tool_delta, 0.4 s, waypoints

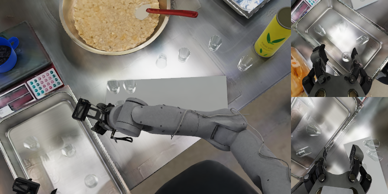R -173 1047 255, -56 81 17, 32 2 95, 76. L -339 1024 19, 15 67 73, 95 10 -28, 77. Camera 1194, 0 95 31, 100 0 0

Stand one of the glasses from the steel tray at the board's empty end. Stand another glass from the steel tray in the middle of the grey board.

R522446529501499499499 L480510507492492505499
